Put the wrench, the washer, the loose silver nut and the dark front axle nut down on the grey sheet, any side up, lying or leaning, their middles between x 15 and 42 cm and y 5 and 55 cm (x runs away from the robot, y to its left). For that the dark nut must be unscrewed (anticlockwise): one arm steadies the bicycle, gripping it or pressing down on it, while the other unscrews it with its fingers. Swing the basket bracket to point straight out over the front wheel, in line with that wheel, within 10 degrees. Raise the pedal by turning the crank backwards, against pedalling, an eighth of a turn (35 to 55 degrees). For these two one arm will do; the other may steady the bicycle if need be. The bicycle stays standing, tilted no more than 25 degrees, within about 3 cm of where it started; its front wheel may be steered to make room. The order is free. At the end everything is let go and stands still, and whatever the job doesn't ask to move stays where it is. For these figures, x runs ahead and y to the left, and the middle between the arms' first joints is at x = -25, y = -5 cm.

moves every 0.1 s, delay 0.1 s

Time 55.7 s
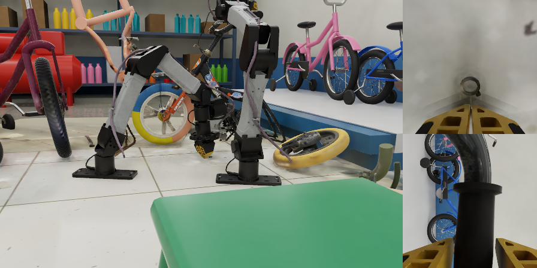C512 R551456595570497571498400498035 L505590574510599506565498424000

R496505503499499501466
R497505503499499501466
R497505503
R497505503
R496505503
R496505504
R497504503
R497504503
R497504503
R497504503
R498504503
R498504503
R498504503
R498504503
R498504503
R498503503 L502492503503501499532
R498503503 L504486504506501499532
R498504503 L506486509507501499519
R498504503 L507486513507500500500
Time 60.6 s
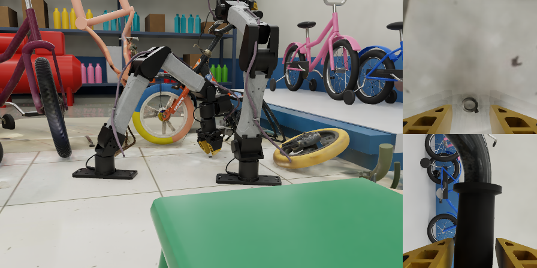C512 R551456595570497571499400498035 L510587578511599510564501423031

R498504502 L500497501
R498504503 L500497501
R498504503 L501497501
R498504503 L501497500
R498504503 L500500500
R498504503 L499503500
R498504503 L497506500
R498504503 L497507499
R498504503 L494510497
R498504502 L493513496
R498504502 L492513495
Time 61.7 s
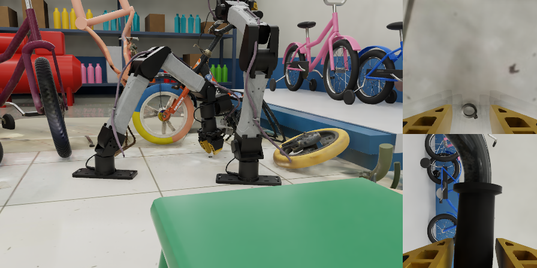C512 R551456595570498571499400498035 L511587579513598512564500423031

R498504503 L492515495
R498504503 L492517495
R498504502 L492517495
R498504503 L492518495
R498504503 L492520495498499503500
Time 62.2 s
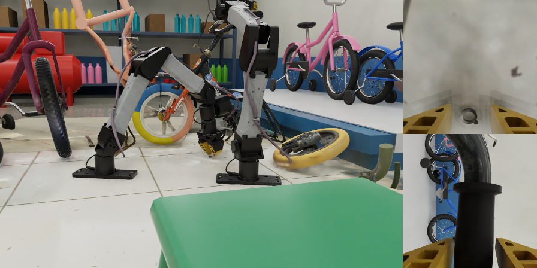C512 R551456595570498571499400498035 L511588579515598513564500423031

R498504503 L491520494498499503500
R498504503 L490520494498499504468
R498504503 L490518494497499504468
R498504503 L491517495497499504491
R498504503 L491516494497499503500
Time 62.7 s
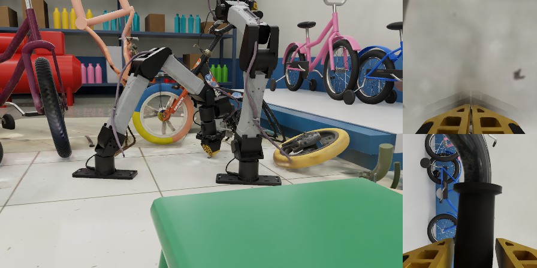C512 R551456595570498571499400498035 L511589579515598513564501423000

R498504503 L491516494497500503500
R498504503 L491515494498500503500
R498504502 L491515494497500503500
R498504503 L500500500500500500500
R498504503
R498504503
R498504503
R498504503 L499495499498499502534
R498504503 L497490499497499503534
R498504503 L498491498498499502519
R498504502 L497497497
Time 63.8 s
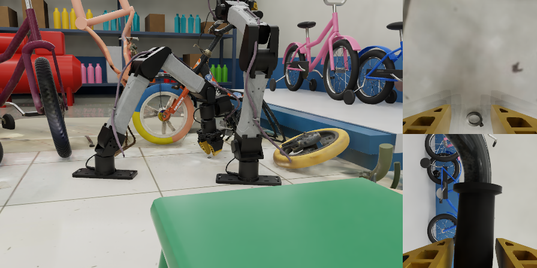C512 R551456595570498571499400498035 L511587579512599512564501423033

R498504503 L494500495
R498504503 L495500495
R498504503 L495500495
R498504503 L494500496
R498504503 L494500496
R498504502 L494500496
R498504503 L495500496
R498504503 L495500496
R498504502 L496499496
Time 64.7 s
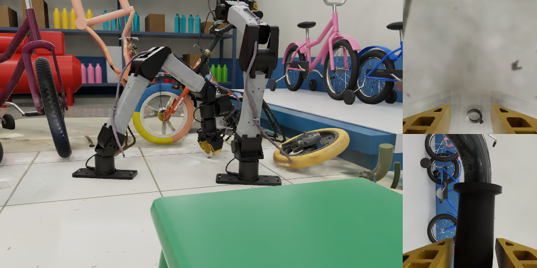C512 R551456595570498571499400498035 L510587579512599511564501423033

R498504503 L496499497
R498504503 L495499497
R498504503 L496499497
R498504503 L496499496
R498504503 L496499496
R498504502 L496499497
R498504503 L496499497
R498504503 L497498497
R498504503 L497498497
R498504503 L497498497
R498504503 L496498497
R498504502 L496498497
R498504503 L497498498
R498504503 L499497498
R498504503 L499497498
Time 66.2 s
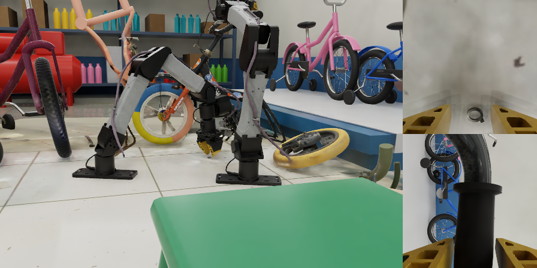C512 R551456595570498571499400498035 L510588578511599511564501423033

R498504503 L499496499
R498504503 L499496499
R498504503 L499496499
R498504503 L499496498
R498504503 L499496498
R498504503 L499497498
R498504503 L498499499
R498504502 L498499499
R498504502
R498504503
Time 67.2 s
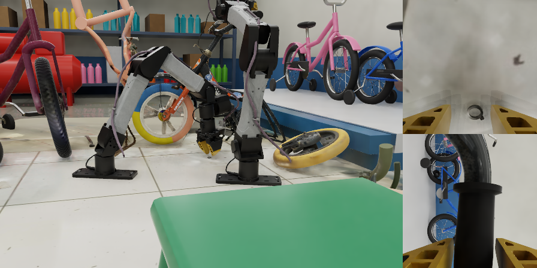C512 R551456595570498571499400498035 L509587578511599511564501423033

R498504503
R498504503 L498500498
R498504503 L496503497499500500500
R498504502 L497503497
R498504503 L497504497498500501500
R498504502 L497504497
R498504503 L497504497
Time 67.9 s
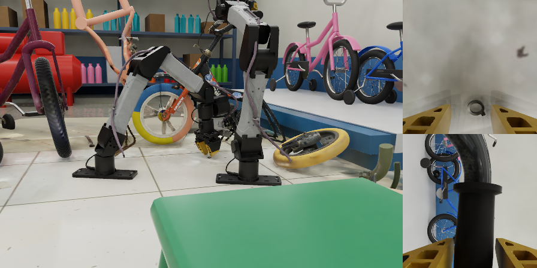C512 R551456595570498571499400498035 L508588577510599510564501423033

R498504503 L496506496498500502500
R498504503 L497505496
R498504503 L498504497
R498504503 L495506496498500502500
R498504503 L495506496
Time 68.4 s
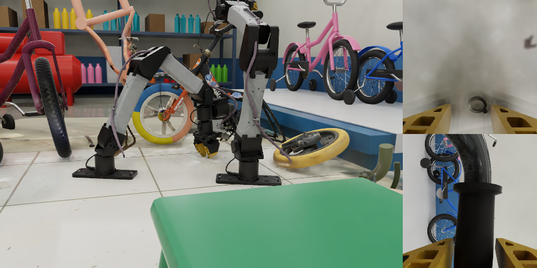C512 R551456595570498571499400498035 L506589576508599509564501423033

R498504503 L496505496
R498504503 L495507495498500502500
R498504503 L494509495498500503500
R498504502 L500500500500500500500
R498504502
R498504502
R498504503
R498504503 L500500500500500500467
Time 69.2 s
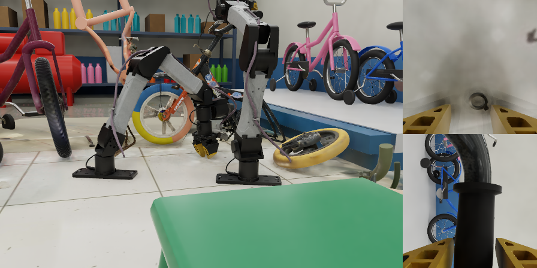C512 R551456595570498571499400498035 L505590575508599509564502423033

R498504503 L500500499500500500466
R498504503 L500500499500500500489
R498504503 L500504500
R498504503 L499504500
R498504502 L499504500
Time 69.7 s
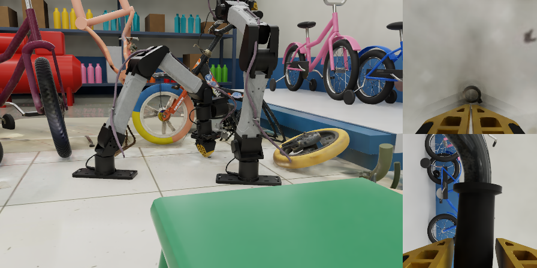C512 R551456595570498571499400498035 L505589575509599509564501424000

R498504503 L500504500
R498504503 L500504499
R498504503 L500504500
R498504503 L500504500
R498504503 L500504500
R498504503 L500504500
R498504503 L500504500
R498504503 L500504500
R498504502 L500504500
R498504502 L499504500
R498504503 L499503500
R498504503 L499503499
R498504502 L499503499
R498504502 L499504499
R498504502 L499504499
R498504503 L499503499
R498504503 L499503499
R498504503 L499503500
R498504503 L499503500
R498504503 L499503500
R498504503 L499503499
R498504503 L499503499
R498504502 L499503499
R498504502 L499503499
R498504503 L499503500
R498504503 L501500501497503504540
R498504503 L504497503494506507540
R498504503 L510493506493509508531
R498504503 L516490510494510506509
R498504503 L513493509496486502500
R498504503 L510497507499460499500
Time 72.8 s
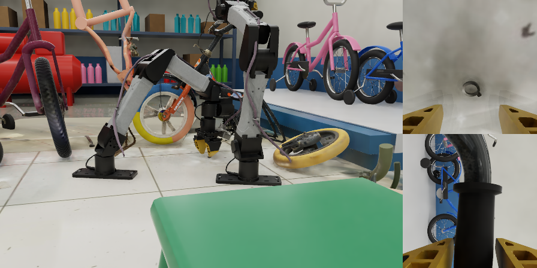C512 R551456595570498571499400498035 L506587576497600501560503420047

R498504503 L505499504500440499500
R498504502 L504500503499428499500
R498504503 L504500503500423499500
R498504503 L504500503500420499500
R498504503 L504500504500419499500
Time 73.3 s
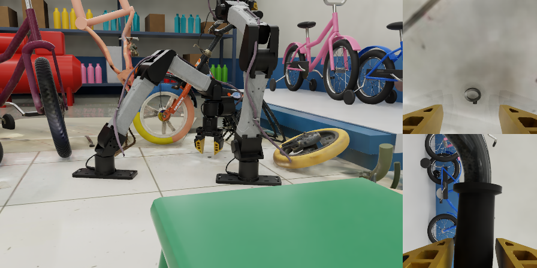C512 R551456595570498571499400498035 L507586576497600501598504479047

R498504503 L504500504500419499500
R498504503 L503503504500441499500
R498504503 L503507504499463499500
R498504503 L502509503499481500500
R498504503 L501512502498490500500
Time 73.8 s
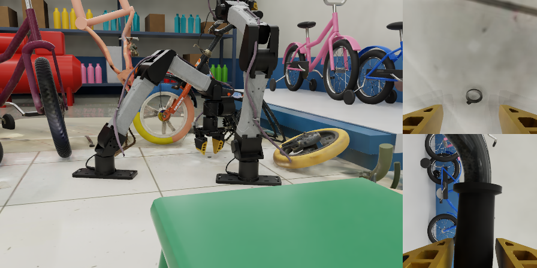C512 R551456595570498571499400498035 L508586576497600500586503550047

R498504503 L500511502498495500500
R498504503 L498512501498497501500
R498504503 L497515500498498501500
R498504503 L496515499497498502500
R498504503 L495513499497499502500
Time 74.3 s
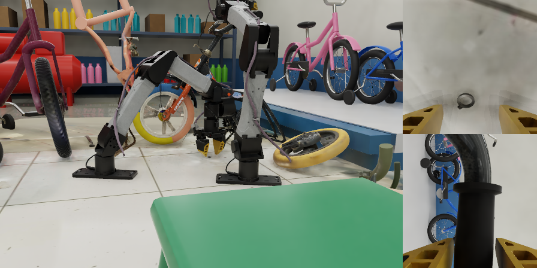C512 R551456595570498571499400498035 L509588577498600501583501555047

R498504503 L495510499497499502500
R498504503 L496508499498499502500
R498504503 L496508499
R498504502 L496508499
R498504502 L496508499
R498504503 L496507499
R498503502 L496507500
R498504503 L497507500
R498504503 L497506500
R498504503 L497506500
R498504503 L497505500
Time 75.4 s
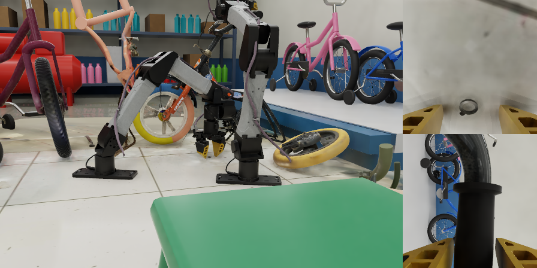C512 R551456595570498571499400498035 L509590577497600500583502556047

R498504503 L497505500
R498504503 L497505500
R498504503 L497505500
R498504503 L497505500
R498504503 L497505500
R498504502 L497505500
R498504503 L498504500
R498504503 L498504500
R498504503 L498505500
R498504502 L498505500
R498504502 L497505500
R498504503 L497505500
R498504503 L497504500499500501460
R498504503 L497505500499500501460
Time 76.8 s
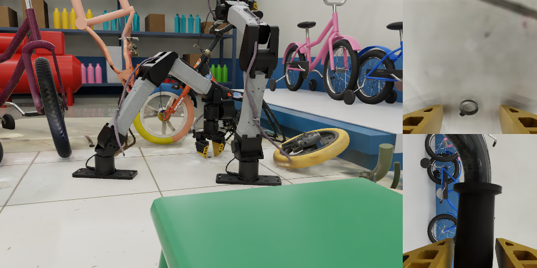C512 R551456595570498571499400498035 L509590577498600500583502556036

R498504502 L497505499499500501474
R498504503 L497504498499500502486
R498504503 L497504498499500502487
R498504502 L497504498499500502487
R498504502 L497504499
R498504503 L498504499
R498504503 L498504499
R498504503 L498504499
R498504503 L498504499
R498504503 L498504499
R498504503 L498504499
R498504503 L498504499
R498504503 L491491495
R498504502 L484479491
R498504503 L486479492
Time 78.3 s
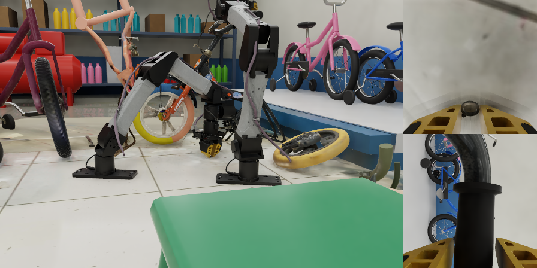C512 R551456595570498571499400498035 L508590576497600499583503556014

R498504503 L479474498503502498490
R498504502 L474468504507504494490
R498504503 L470464507508505493490
R498504503 L469464511511507493490
R498504503 L466470512512509494490
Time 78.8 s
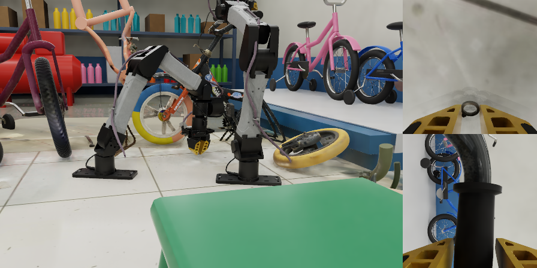C512 R551456595570498571499400498035 L496585574496600498583504556014

R498504503 L461474511512510495490
R498504503 L473478510510508496490
R498504502 L473478510511509496490
R498504503 L470479510512509496490
R498504503 L460477510513509496490
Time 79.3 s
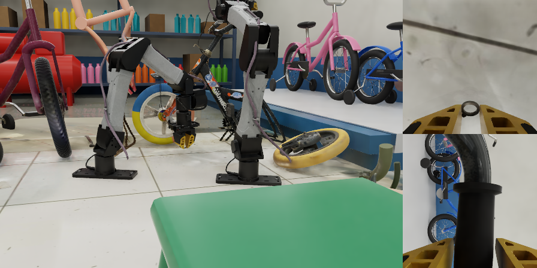C512 R551456595570498571499400498035 L482581576501600507586495551014

R498504503 L474478510512507497490
R498504503 L473479509512508497490
R498504503 L470481508513508497490
R498504503 L459480507514508497490
R498504503 L473480507512507497490
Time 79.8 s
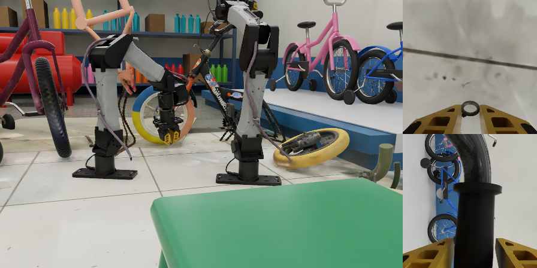C512 R551456595570498571499400498035 L468577578507598517588486546014

R498504502 L473482507512508498490
R498504502 L469484507513508499490
R498504503 L460483506514507498490
R498504503 L475483505512507498490
R498504503 L476486505512508499490
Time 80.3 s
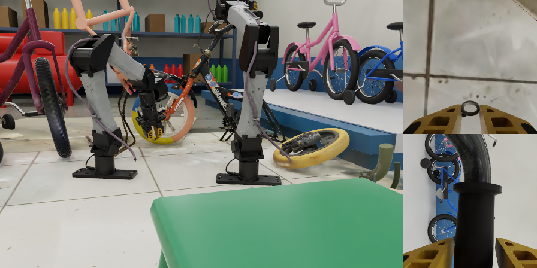C512 R551456595570498571499400498035 L453573580510595530588478541014

R498504503 L472488506513509500490
R498504503 L462488506515508500490
R498504503 L476487505512508500490
R509508503501497500490 L478488507511509501490
R519513503501494499490 L474489510512509502490
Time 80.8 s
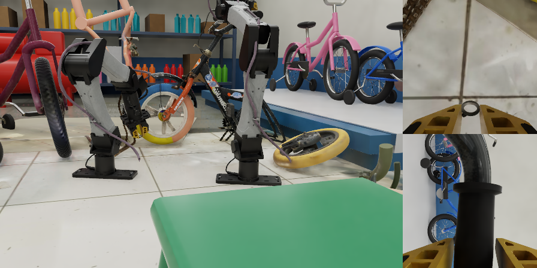C512 R551456596570497571499400498035 L440571582511590542589473536014

R527519503501491497490 L465489511514508503490
R520516501499494497490 L479489507511509502490
R519516501499494498490 L481489511509511503490
R522516502500493498490 L478488517509511504490
R525519504502491498490 L470488522510510506490
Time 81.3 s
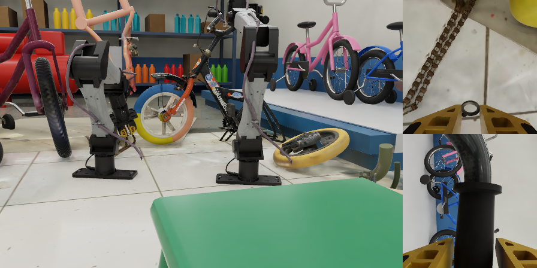C512 R557460599559493580502400490035 L427570586509586550590471532014

R520516501500495497490 L482488517508510505490
R519516502500495498490 L484485522508512505490
R522518503500494498490 L481482531508512506490
R525520506502492498490 L474481539509512507490
R520517502500496498490 L484480530508510506490
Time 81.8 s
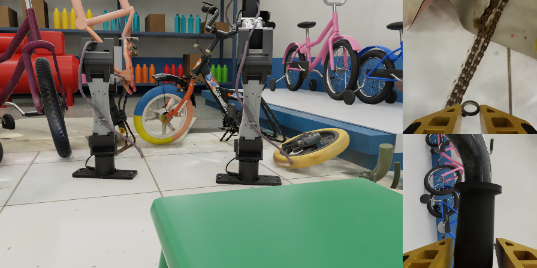C512 R563464602546487588506402483035 L415572592508585551593475526014

R520517504500496498490 L485482531507511506490
R522518506501496498490 L482484536507511506490
R525521509502493499490 L476486543506511507490
R521518507500497499490 L484485532506509505490
R521518508500497499490 L485486534506510506490
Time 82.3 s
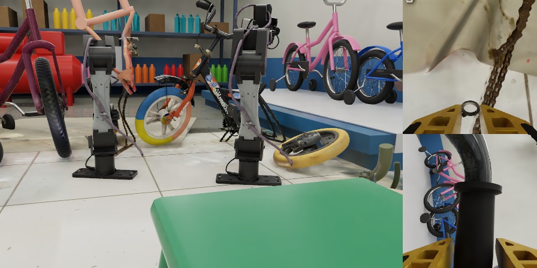C512 R567467606532481593511403476035 L407573603508586550596480519014

R523519511502496499490 L483487538506510506490
R526522515503493500490 L478491545505511507490
R522519510501497500490 L485489534505509506490
R521519510501497500490 L486489535505509506490
R523520512502496500490 L485490539505509507490
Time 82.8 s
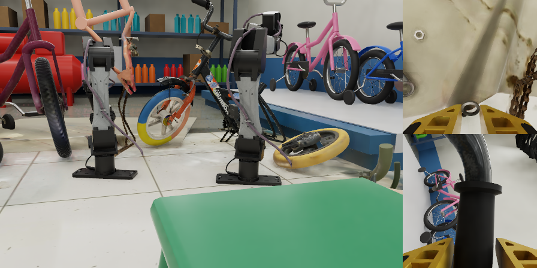C512 R570470611519474595516406471035 L400575614508587549598485511014

R524522517503493501490 L480495545504510507490
R522519512 L486494532504508506490
R521519512501497501490 L485495532503508507490
R522520514502496501490 L484495537503509508490
R523522518503494502490 L480498545504509509490
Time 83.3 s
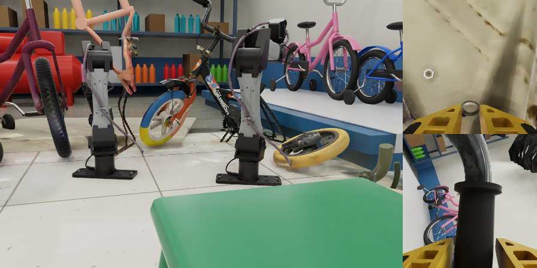C512 R572473617506467594522408467035 L394579626508588547599490503014

R522520512501498502490 L485498531503507507490
R521520516501496502490 L486501529502507507490
R522521522502494502490 L485503532503507508490
R522521523502493502490 L485504533504506508490
R520521524503492503490 L490509524503504506490
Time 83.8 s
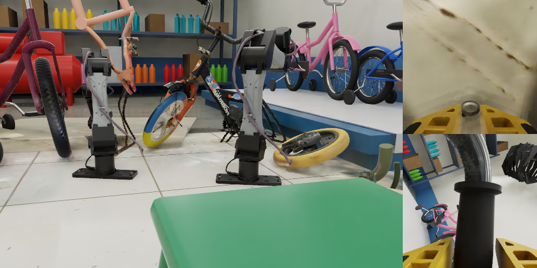C512 R573475624492459591529412463035 L389585637507589546600495495014

R520521524503492503490 L493508520504503505490
R520522524502493503490 L495506518504503504490
R520520517499497503490 L497504513503503503490
R520519515499498503490 L499504508501502503490
R519518514500498502490 L501504505
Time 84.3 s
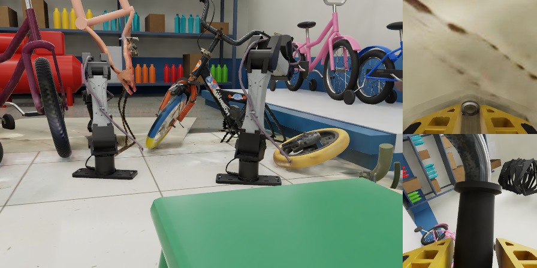C512 R573477631480451585537416460035 L387589642505587548600498493014

R520520515499498503490 L501504504
R520520514499499503490 L501504504
R519519514499500503490 L501504504
R520519514499499503490 L501504504
R520520514499500503490 L501504504
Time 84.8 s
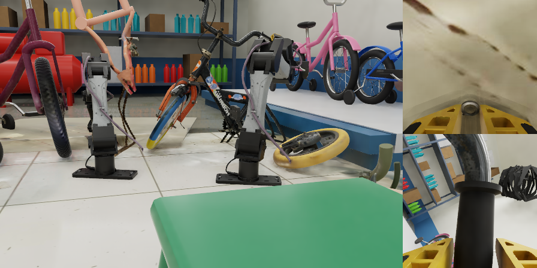C512 R572477635474448581541418460035 L387589642505587549600499493014

R520519512498501503490 L501504504
R521519509497502503490 L500503503
R521518507497503502490 L500503502
R521518507497504502490 L501503501499501500517
R521518506497504502490 L501503500499501500517
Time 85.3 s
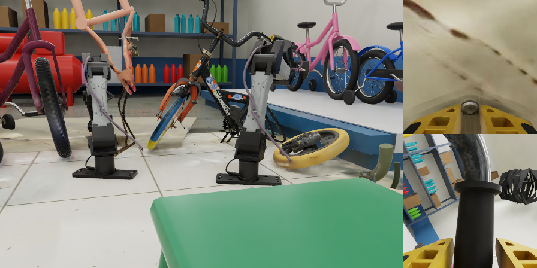C512 R572477636472446579543419460035 L386589643504587549600500492015

R521518506497504502490 L501503499499501500513
R521518506497504502490 L501503499
R521518506497504502490 L501503499
R521518506497504502490 L501503498
R521518506497504502490 L501503498
R521518506497504502490 L501503498
R521518506497504502490 L501503498
R521518506497504502490 L501503498
R521518506497504502490 L501503499
R521518506497504502490 L501503499
R521518506497504502490 L501503499
R521518506497504502490 L501503499
R520518508498503502490 L500492496
R520519511498502503490 L500482494
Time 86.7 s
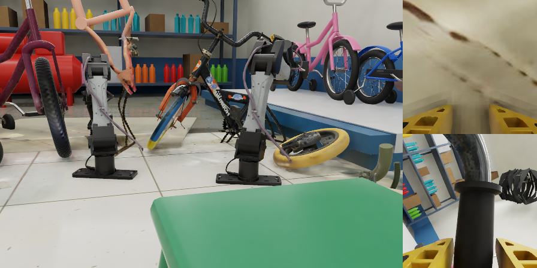C512 R572477636471446579543419460035 L386589644504587549600500492029

R520519512498501503490 L500471492
R519519512499501503490 L500461493
R520519511498502503490 L508453488506499497493
R520519509497503503490 L514447484511497493493
R520519507497503502490 L513448487512497493500
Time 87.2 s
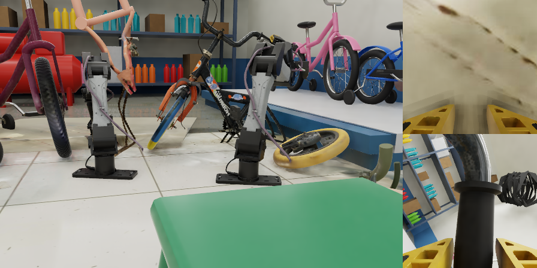C512 R572478638469444577545420460035 L388588637507591542600496492024

R521519507497503502490 L518450485514496489500
R521519507497504502490 L523457481514495485500
R521519507497504502490 L525462477512495484500
R521519507497504502490 L529460478513495483500
R521519507497504502490 L532459478514495481500
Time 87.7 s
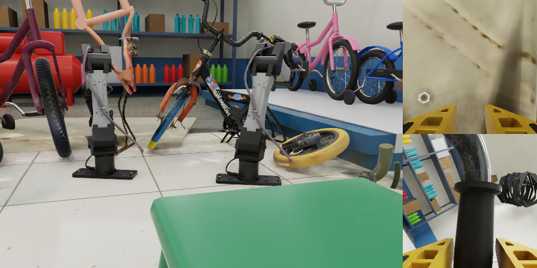C512 R571478638469444577545420460035 L396581628515586549599485496023

R520519507497504502490 L530461480513496482500
R521519507497504502490 L533462481513496481500
R521519507497504502490 L536462480514496480500
R520518507497504502490 L534465481512497482500
R521519507497504502490 L537463482512498481500
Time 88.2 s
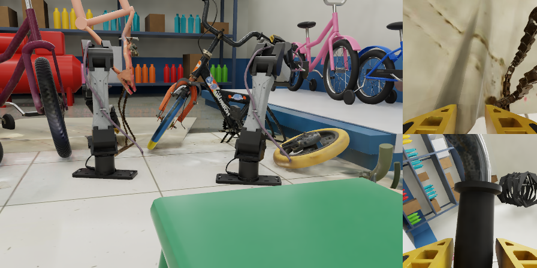C512 R571478638469444577545420460035 L406576619527576559594466501023

R521518507497504502490 L541464482512498480500
R520519507497504502490 L541466483510499481500
R520519507497504502490 L542466482510499480500
R521518507497504502490 L542465481511499479500
R521519507497504502490 L539468480509500480500
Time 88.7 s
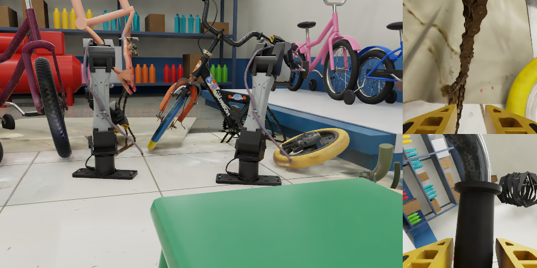C512 R571478638469444577545420460035 L418570613537563569586449501023

R521519507497504502490 L540468478508500479500
R521519507497504502490 L541468477508500478500
R521519507497504502490 L537470477507500480500
R521518507497504502490 L537470476506501479500
R521519507497504502490 L535471475506501479500
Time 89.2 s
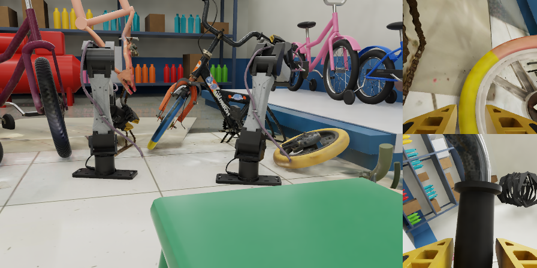C512 R571478638469444577545420460035 L431563606546547575573432497023

R521519507497504502490 L534473475506501480500
R521519506497504502490 L531475480505501482500
R521519507497504502490 L527479485504501485500
R521519507497504502490 L522482489503501487500
R521519507497504502490 L517484491503500490500
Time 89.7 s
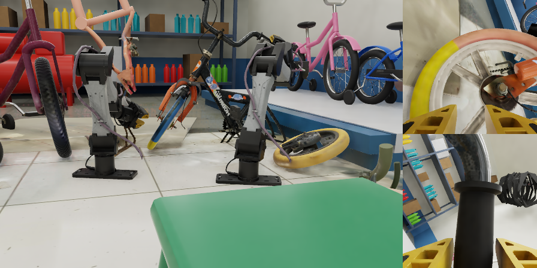C512 R571478638469444577545420460035 L443558600555532577559420492023

R520518506497504502490 L510486493503499493500
R521518506497504502490 L507488497503499495500
R521519507497504502490 L506489500504499497500
R520519507497504502490 L507491502504500498500
R521519506497504502490 L507494502
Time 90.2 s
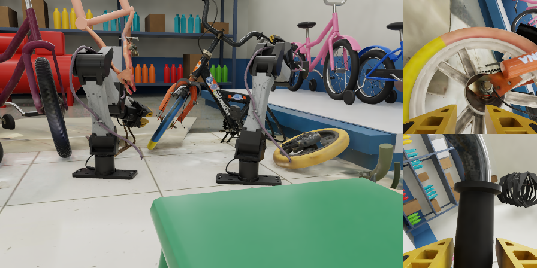C512 R571478638469444577545420460035 L447556600557528577553416491023

R521518506497504502490 L507494503
R521519507497504502490 L506491503503500499500
R520519507497504502490 L505489501504500499500
R521518506497504502490 L503486501505500499500
R521519506497504502490 L503485500505501499500
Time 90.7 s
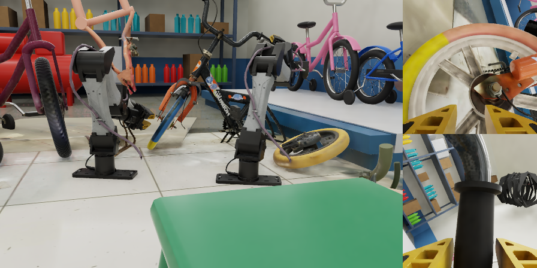C512 R571478638469444577545420460035 L448559601556530577554416493023

R521519507497504502490 L503485500504501499500
R521519507497504502490 L503485499505501499500
R521519506497504502490 L503484500505501499500
R521519506497504502490 L503484500505501499500
R521519507497504502490 L503484500505501498500
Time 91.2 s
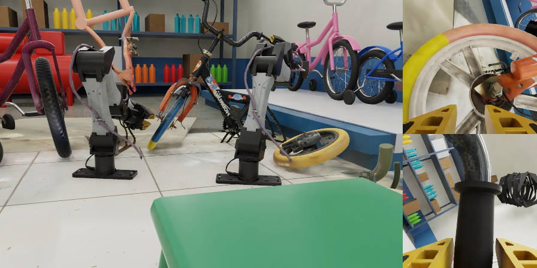C512 R571478638469444577545420460035 L448559601556530577554416494023

R521519507497504502490 L503484500505501498500
R520519507497504502490 L503484500505501499500
R521519506497504502490 L503484500505501499500
R521519506497504502490 L503484500505501499500
R521519507497504502490 L503484500505501499500
R520519507497504502490 L503484500506501499500
R521519506497504502490 L503484499505501499500
R521519506497504502490 L503484499505501499500
R521519506497504502490 L503484499505501499500
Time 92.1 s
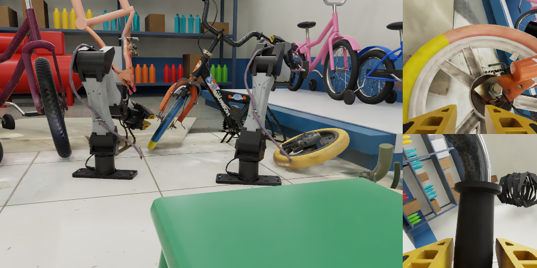C512 R571478638469444577545420460035 L448559602556530577553416494023

R521519507497504502490 L503484499505501499500
R521519507497504502490 L503484499505501499500
R521519507497504502490 L503484499505502499500
R521519506497504502490 L503484499505501499500
R521518506497504502490 L502487500504501499500
R521518506497504502490 L501489501504501499500
R521519506497504502490 L501489501504501499500
R521519506497504502490 L501490501503500499500
R521519507497504502490 L501490500503500499500
R521519507497504502490 L501490501503500499500
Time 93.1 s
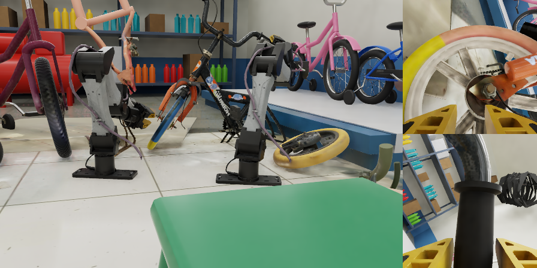C512 R571478638469444577545420460035 L448557601556528578553416492023

R521519506497504502490 L501490500503501499500
R521519506497504502490 L501490500504501500500
R521519506497504502490 L504489503503501499500
R521519506497504502490 L506489505
R521519506497504502490 L507488506
R521519506497504502490 L506488509502499499500
R521519506497504502490 L506487510
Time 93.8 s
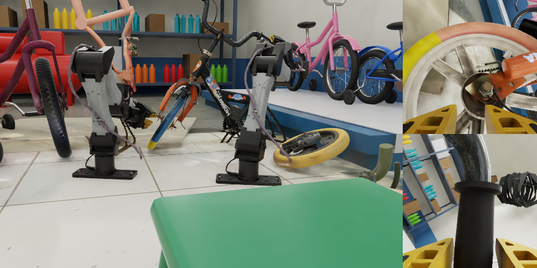C512 R571478638469444577545420460035 L450557601558528577553415492023

R521519506497504502490 L506488510
R521519506497504502490 L504490508
R521519506497504502490 L502491506
R521519506497504502490 L501490506
R521519507497504502490 L501489505503500498500
